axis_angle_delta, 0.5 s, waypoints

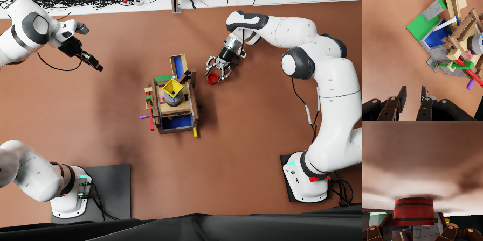R 488 -164 28, -66 56 -50, -65 -76 1, 73. L 433 351 274, -19 -50 -84, -58 -63 51, 27. Camera -165 28 1171, 35 -1 -94, -6 -100 -1

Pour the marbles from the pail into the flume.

right position: 3.4 -1.8 3.9; rotation: -0.10 -0.96 0.26 3.6; gripper: 3.2
left position: 0.0 0.0 0.0; gripper: 2.7
